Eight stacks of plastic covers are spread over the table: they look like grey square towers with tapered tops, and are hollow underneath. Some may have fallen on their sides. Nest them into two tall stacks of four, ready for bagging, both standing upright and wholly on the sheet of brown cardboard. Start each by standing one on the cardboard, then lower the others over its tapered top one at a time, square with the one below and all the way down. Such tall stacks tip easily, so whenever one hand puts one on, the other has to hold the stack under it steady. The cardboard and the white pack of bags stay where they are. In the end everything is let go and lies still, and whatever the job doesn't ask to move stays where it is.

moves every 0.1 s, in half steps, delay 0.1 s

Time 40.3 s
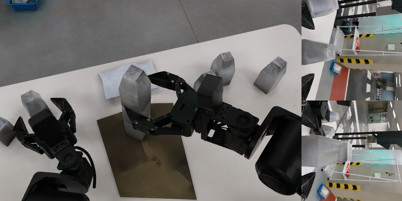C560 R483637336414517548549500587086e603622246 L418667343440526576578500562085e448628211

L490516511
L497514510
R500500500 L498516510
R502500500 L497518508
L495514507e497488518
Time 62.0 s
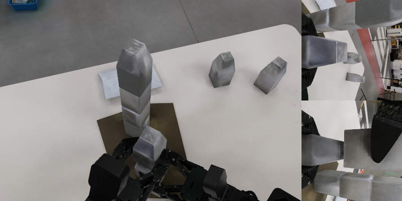C560 R491675306416525548550499587048e606629219 L499644307544542579587500451048e412610194

R502506500
R502506500
R502506498
R502506498
R502504500
R502504500 L497512504
R502504498 L497526508
R502504498 L498542502
R502504500 L501544496
R502504500 L501538494
R502504500 L501532494
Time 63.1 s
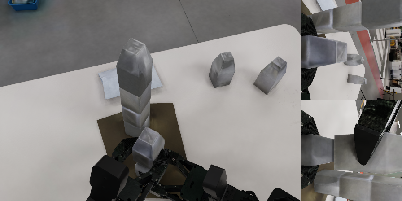C560 R491675306416525548550499587048e606629219 L498649309544541580587501451048e413612194

R502504500 L501528496
R502504498 L501524496
R502504498 L503522494
R502504500 L503522494
R502504500 L503520494
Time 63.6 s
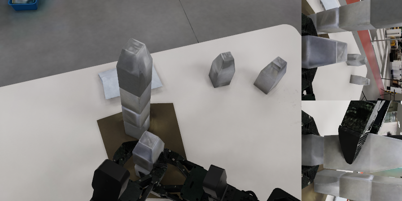C560 R491675306416525548550499587048e606629219 L498654309544542580587501451048e414613193

R502504500 L501516496
R502504498 L501512496498500500519
R502504498 L501514496498500500519
R500504500 L501512496498500500515
L501510494496500499506
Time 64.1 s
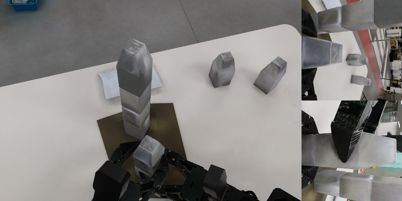C560 R491675306416525548550499587048e606629219 L498655309544541580587501451062e414613193

R502504498 L501508494
R502504498 L501506496
L500504498
L500504498
L500504498
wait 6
R500504500498498500537 L498500500500500500472
R500504500498498500537 L498500500500500500472
